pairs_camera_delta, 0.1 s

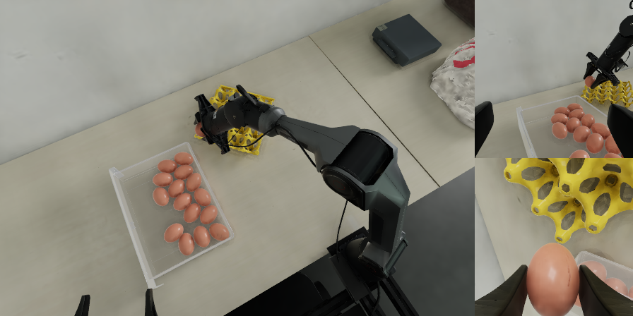R -99 -81 732, -50 10 86, 42 90 15, 42. L -210 250 449, -8 -91 40, 99 -3 12, 99. Camera 755, -1 -39 -92

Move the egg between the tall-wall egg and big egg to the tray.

R: position x=+23 y=-60 z=+16 rotation rx=-19.2 ry=-5.0 rz=+25.7 grip=-6 | L: position x=+0 y=+0 z=+0
